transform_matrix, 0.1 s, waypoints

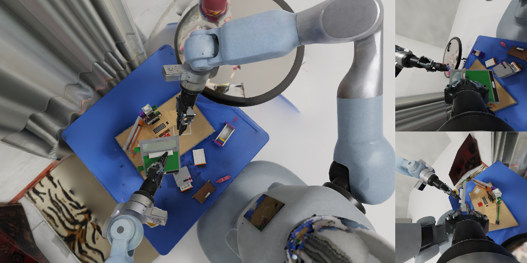R 417 -26 307, -23 58 -78, 76 -39 -52, 23. L 399 60 256, 30 -77 -56, -39 43 -81, 7. Camera 267 52 1304, 10 -11 -99, -73 -69 0
right matrix: 0.608 0.759 -0.235 0.417 0.714 -0.392 0.580 -0.026 0.348 -0.520 -0.780 0.307; gripper: 0.023
left matrix: -0.868 -0.392 0.304 0.399 -0.465 0.430 -0.774 0.060 0.173 -0.813 -0.556 0.256; gripper: 0.007

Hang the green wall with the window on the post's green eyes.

right matrix: 0.682 0.699 -0.217 0.410 0.648 -0.440 0.622 -0.027 0.339 -0.564 -0.753 0.307; gripper: 0.025
left matrix: -0.870 -0.391 0.301 0.398 -0.462 0.431 -0.775 0.060 0.174 -0.813 -0.555 0.255; gripper: 0.000
